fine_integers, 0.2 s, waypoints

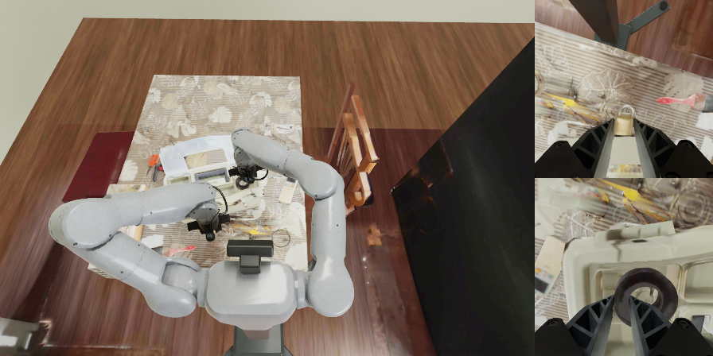R 465 42 188, 2 1 -100, -26 96 1, 12. L 237 159 214, 0 0 -100, -26 97 0, 20. Camera -165 -40 1253, 52 0 -86, 1 -100 0
46546,4244,18810,-4129,30928,141,1244,23722,15927,21436,-4108,31140,53,1950

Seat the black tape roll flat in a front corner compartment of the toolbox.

46523,4148,18167,-4111,30931,99,0,23724,15915,21373,-4077,31118,35,0
